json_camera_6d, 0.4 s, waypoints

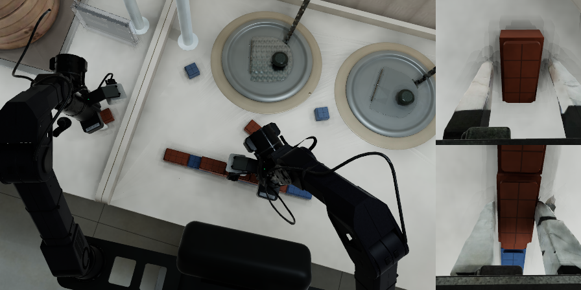R 112 84 932, -13 19 97, 26 -94 22, 31. L -309 -71 991, 12 16 98, 42 89 -19, 48. Camera 967, 0 -22 -97
{"right": {"position": [0.112, 0.084, 0.932], "rotation": [-0.955, -0.286, -0.075, 0.264, -0.940, 0.216], "gripper": 0.031}, "left": {"position": [-0.309, -0.071, 0.991], "rotation": [0.899, -0.436, -0.042, 0.420, 0.886, -0.195], "gripper": 0.048}}

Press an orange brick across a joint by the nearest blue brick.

{"right": {"position": [0.113, 0.085, 0.938], "rotation": [-0.956, -0.285, -0.072, 0.264, -0.940, 0.217], "gripper": 0.019}, "left": {"position": [-0.309, -0.071, 0.991], "rotation": [0.899, -0.436, -0.043, 0.420, 0.886, -0.195], "gripper": 0.048}}
